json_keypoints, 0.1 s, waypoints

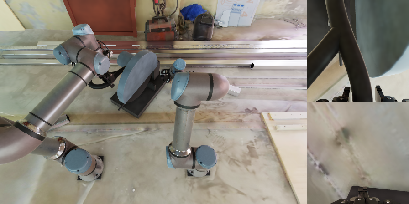R 655 -204 45, 36 13 -93, -77 60 -22, 0. L 375 178 356, -23 -20 -95, -59 -75 30, 40. Camera -191 -41 1084, 52 -2 -85, -3 -100 1
{"right": {"points": [612.1, -219.0, 155.8, 662.8, -210.0, 47.0, 647.4, -197.9, 42.7]}, "left": {"points": [403.1, 202.1, 470.5, 357.2, 156.0, 365.3, 392.7, 200.9, 347.3]}}

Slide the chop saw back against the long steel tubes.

{"right": {"points": [620.4, -214.0, 156.2, 671.5, -204.0, 47.6, 656.2, -191.8, 43.4]}, "left": {"points": [397.5, 197.9, 471.1, 352.9, 149.1, 366.6, 387.0, 194.6, 347.9]}}
